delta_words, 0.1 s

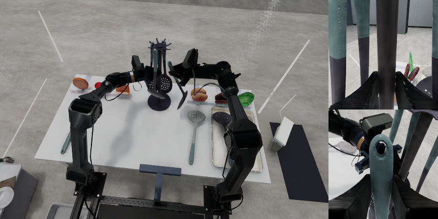R 54 557 560, -82 40 41, 39 -14 91, 23. L -12 650 646, 96 1 29, 29 0 -96, 19. Camera 913, 2 84 54, 100 -3 0

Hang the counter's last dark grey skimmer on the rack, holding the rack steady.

R right 21 up 32 away 30 tipnear 2 cw 3 tipleft 8 close 23 L left 2 down 2 near 3 cw 1 close 19
